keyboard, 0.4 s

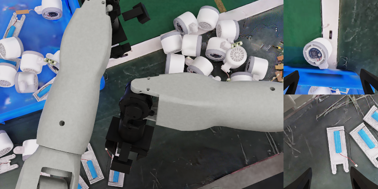R -38 928 156, -13 91 -40, -97 -4 24, 55. L -80 883 444, 4 100 5, 37 3 -93, 89. Camera 1010, 0 95 32, 100 0 0

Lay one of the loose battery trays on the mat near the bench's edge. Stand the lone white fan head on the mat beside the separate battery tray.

R> a7 f6 s5 q4 l2 L> d4 f2 w7 k2 e2 j1
